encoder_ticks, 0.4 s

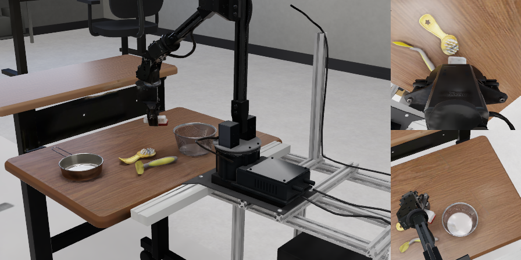R joints 0 -1 36 -9 46 -37, 272 -15 103, 14 -13 -98, 67 -72 19, 30. Camera -619 798 524, 64 -69 -35, -73 -68 0
2052,2034,2461,1949,2574,1622,30

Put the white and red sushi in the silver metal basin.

2293,2208,2278,1934,2656,1996,23
